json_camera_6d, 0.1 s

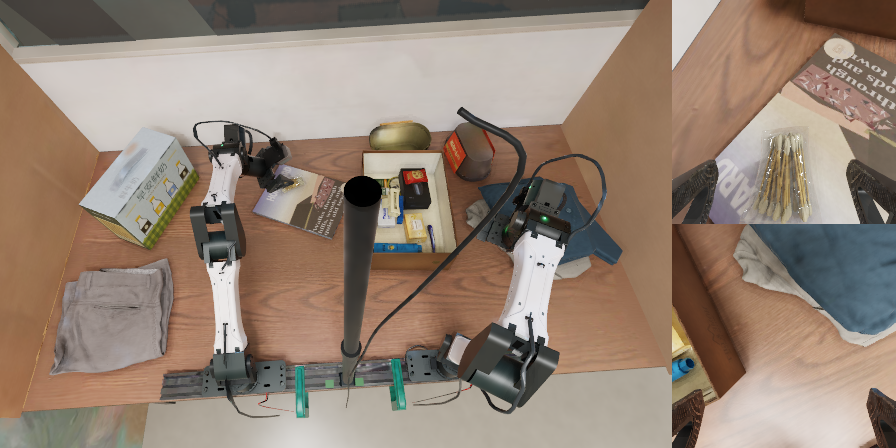R 399 34 870, 19 11 98, 90 39 -22, 93. L -152 -158 1128, 71 4 70, 34 85 -39, 78. Camera 1007, -2 -47 -88
{"right": {"position": [0.399, 0.034, 0.870], "rotation": [0.400, -0.916, 0.021, 0.896, 0.387, -0.218], "gripper": 0.093}, "left": {"position": [-0.152, -0.158, 1.128], "rotation": [0.619, -0.517, -0.592, 0.337, 0.855, -0.394], "gripper": 0.078}}

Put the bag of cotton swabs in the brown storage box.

{"right": {"position": [0.399, 0.033, 0.870], "rotation": [0.400, -0.916, 0.020, 0.896, 0.386, -0.219], "gripper": 0.093}, "left": {"position": [-0.162, -0.157, 1.136], "rotation": [0.622, -0.495, -0.607, 0.312, 0.867, -0.388], "gripper": 0.079}}
